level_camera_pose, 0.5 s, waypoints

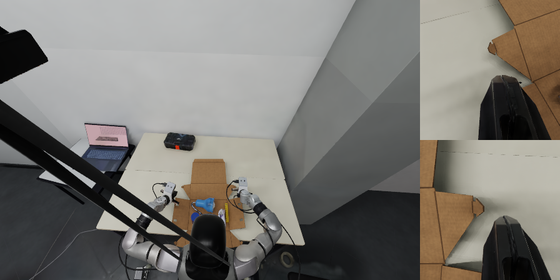R 195 958 484, -1 73 68, 100 1 0, 0. L -205 923 439, 33 64 69, 91 -3 -41, 0. Camera 1034, 0 72 69, 100 0 0
R549739371499573568600501500000 L449731360533564569591497459000

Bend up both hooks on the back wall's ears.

R549738372500572569600500500000 L448735368510570570599500486000
